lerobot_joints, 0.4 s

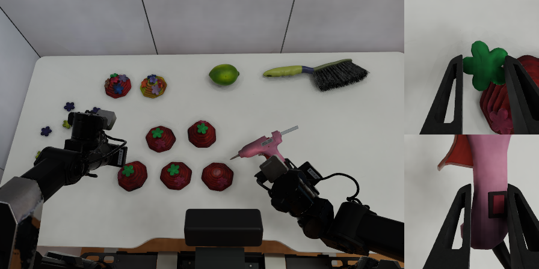R joints 58 80 -41 7 -37 -4, 237 -146 125, 79 14 -60, 49 -73 47, 24. L joints -10 89 -49 19 0 0, 302 271 66, 47 -10 -87, -20 -98 0, 28. Camera -13 -1 846, 42 6 -91, 2 -100 -5
{"right_j1.pos": 58.1, "right_j2.pos": 79.7, "right_j3.pos": -41.0, "right_j4.pos": 7.4, "right_j5.pos": -36.9, "right_j6.pos": -4.0, "right_grip.pos": 24, "left_j1.pos": -10.4, "left_j2.pos": 88.5, "left_j3.pos": -49.2, "left_j4.pos": 18.6, "left_j5.pos": -0.3, "left_j6.pos": 0.4, "left_grip.pos": 29}

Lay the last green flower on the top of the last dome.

{"right_j1.pos": 43.2, "right_j2.pos": 72.3, "right_j3.pos": -30.4, "right_j4.pos": 2.0, "right_j5.pos": -27.3, "right_j6.pos": 1.9, "right_grip.pos": 0, "left_j1.pos": -22.7, "left_j2.pos": 89.5, "left_j3.pos": -54.2, "left_j4.pos": 21.3, "left_j5.pos": 2.8, "left_j6.pos": -4.2, "left_grip.pos": 10}
